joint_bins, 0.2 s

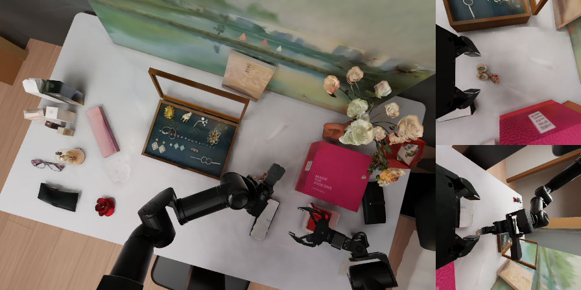R joints -5 -63 48 -92 -35 -21 54, 301 -182 179, 0 92 -39, 100 -2 -7, 85. L joints -25 9 -54 -79 90 49 69, 376 -42 60, 25 -6 -97, -21 -98 0, 79. Camera 393 138 1171, 6 3 -100, 36 -93 0

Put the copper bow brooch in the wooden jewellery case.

128 128 128 128 128 128 128 205 123 123 122 149 117 124 109 175
